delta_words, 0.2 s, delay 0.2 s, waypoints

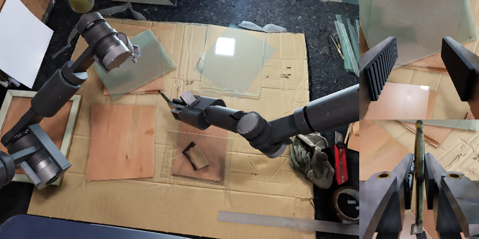R -15 852 464, -47 71 53, 75 0 66, 10. L -160 825 595, 5 91 40, 96 -14 22, 45. Camera 975, 0 90 44, 100 0 0

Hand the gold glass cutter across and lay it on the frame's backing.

R right 0 tipaway 0 close 10 L right 17 up 9 near 11 tipnear 4 ccw 5 open 1
